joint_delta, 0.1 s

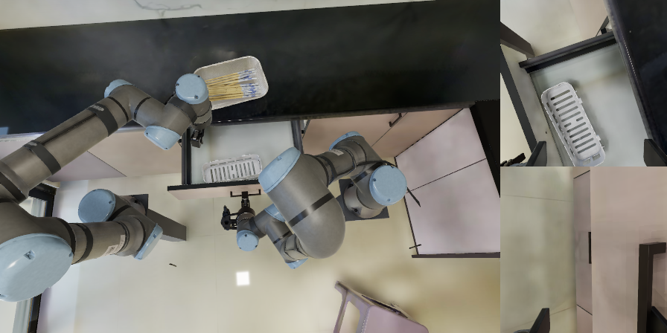R joints 30 -137 -127 -26 60 36, 53 0 -180, 59 0 -81, 81 -1 59, 87. L joints -128 -80 -122 -66 96 -110, 247 123 178, 10 7 -99, 95 -32 7, 87. Camera -187 -16 1095, 30 -1 -95, -8 -100 -1

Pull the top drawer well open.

R559507526439523562501 L427394526559458297500
